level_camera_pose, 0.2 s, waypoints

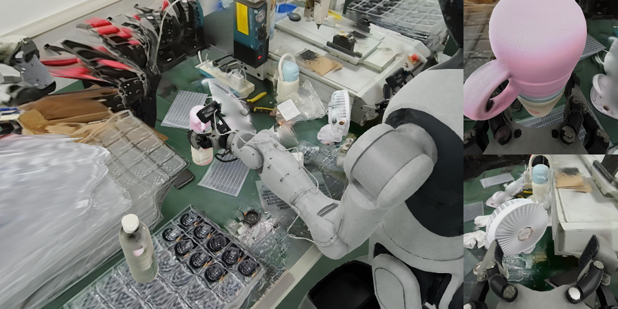R 456 879 1091, -69 25 68, 70 -1 71, 120. L -102 914 971, -73 29 62, 65 0 76, 75. Camera 1075, 0 72 69, 100 0 0
R614720523431525568570499571120 L475728493427529562565500576075

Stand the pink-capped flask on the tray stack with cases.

L479725479426530560563499578035
